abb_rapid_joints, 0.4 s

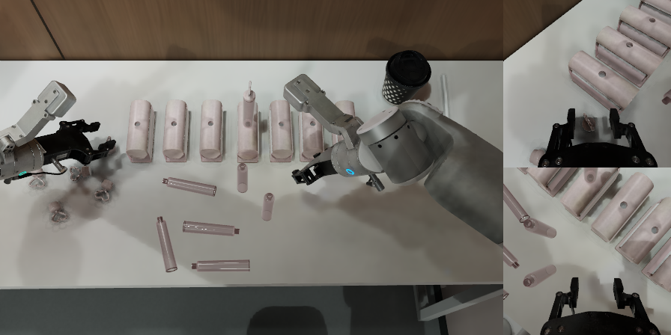R joints 81 44 -85 -95 106 62 -24, 500 -109 119, 32 29 -90, 65 -76 -1, 43. L joints -86 60 114 -76 -74 4 -29, 575 281 78, 57 -55 -61, -72 -69 -5, 43. Camera 146 3 872, 42 -1 -91, 1 -100 2
T_ROB_R: MoveAbsJ [81.2,43.9,-85.2,-94.8,105.8,62.3,-24.4], vmax, fine, tool0;
T_ROB_R: g_MoveTo 43.5;
T_ROB_L: MoveAbsJ [-85.5,59.8,114.2,-75.6,-74.2,3.7,-28.7], vmax, fine, tool0;
T_ROB_L: g_MoveTo 43.1;

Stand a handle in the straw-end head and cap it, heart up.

T_ROB_R: MoveAbsJ [86.0,43.9,-90.0,-99.1,97.4,63.0,-11.6], vmax, fine, tool0;
T_ROB_R: g_MoveTo 43.0;
T_ROB_L: MoveAbsJ [-80.8,60.0,114.3,-70.2,-76.1,-5.0,-34.2], vmax, fine, tool0;
